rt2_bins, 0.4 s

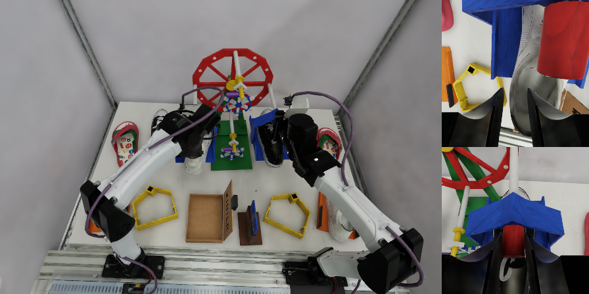R 407 -161 307, 96 9 -27, 9 -100 0, 26. L 320 142 247, 55 20 -81, 17 -98 -13, 26. Camera -127 33 931, 57 0 -82, 3 -100 3

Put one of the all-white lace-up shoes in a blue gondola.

0 128 128 128 128 128 128 255 116 122 160 125 126 127 177
